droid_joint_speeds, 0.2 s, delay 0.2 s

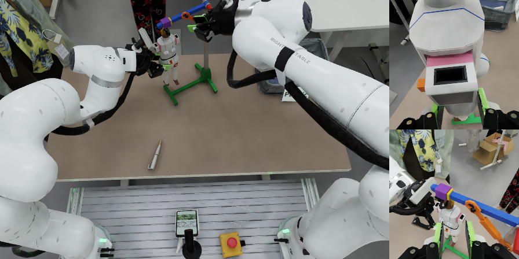R joints 53 -14 -17 -117 48 154 -61, 552 -27 436, 47 75 -46, 86 -51 3, 34. L joints -10 0 -9 -123 -79 147 107, 592 90 217, 40 -75 -53, -89 -46 -2, 48. Camera -140 -8 1093, 45 -1 -89, -4 -100 -1

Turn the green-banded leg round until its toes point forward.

[0.00, 0.00, 0.00, 0.00, 0.00, 0.00, 0.00, 0.61, -0.02, -0.05, -0.02, -0.05, -0.03, 0.02, 0.01, 0.91]
